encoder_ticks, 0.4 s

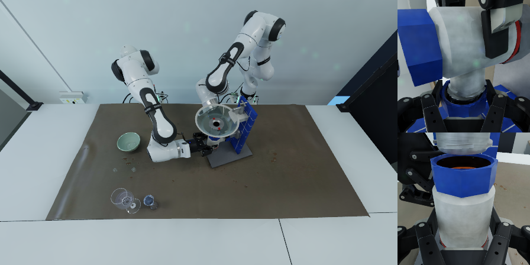R joints 6 43 18 -84 72 103 -124, 570 71 145, -35 92 -18, 93 36 0, 66. L joints -41 5 -7 -128 83 122 -33, 555 135 157, 80 39 -45, -44 -14 -89, 64. Camera 1044 -33 878, -59 3 -81, 2 100 2
2116,2534,2253,1089,2865,3225,636,66,1577,2103,1970,597,2990,3441,1675,64

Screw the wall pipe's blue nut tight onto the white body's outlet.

2119,2536,2254,1091,2864,3229,638,26,1574,2118,1970,620,2990,3466,1677,24
